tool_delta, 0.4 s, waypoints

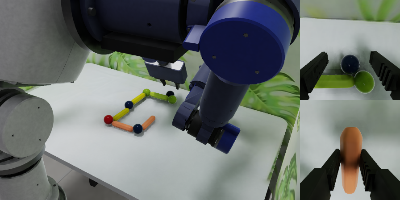R 228 556 856, 0 100 -1, 67 -1 -74, 21. L 84 559 1050, 23 87 44, 88 1 -48, 53. Camera 622, 0 52 86, 100 0 0

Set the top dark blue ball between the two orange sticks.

R500500500500500500489 L478502532500500500501
